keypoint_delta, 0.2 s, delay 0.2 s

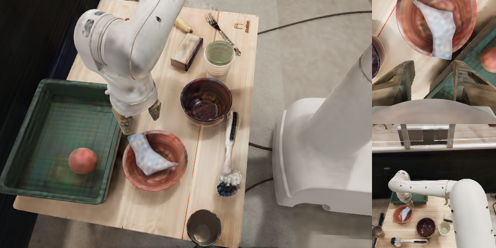R -111 617 326, 0 100 -1, -86 0 -51, 62. Camera 760, 0 89 46, 100 0 0

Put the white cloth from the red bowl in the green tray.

R490522481504500503497501497
